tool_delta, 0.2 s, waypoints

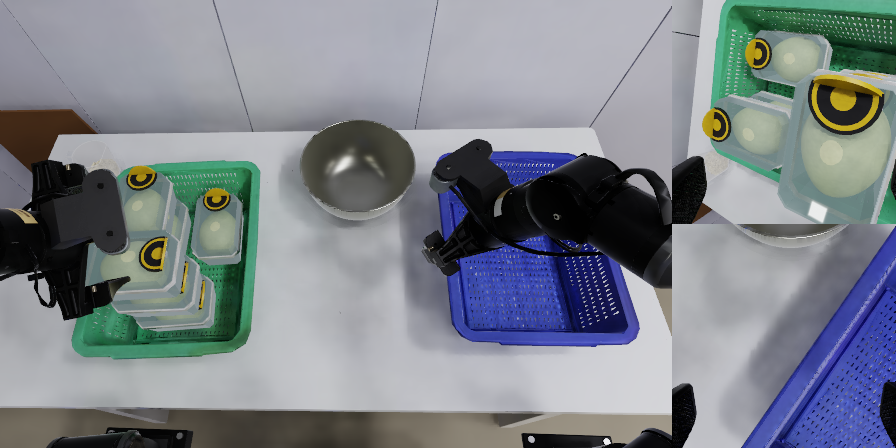R 150 526 282, -23 92 32, 83 1 56, 100. L -286 436 239, 8 86 50, 19 48 -85, 100. Camera 728, -3 87 50, 100 4 0

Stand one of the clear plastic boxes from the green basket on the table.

R502500497499503500500 L484511497504500517500
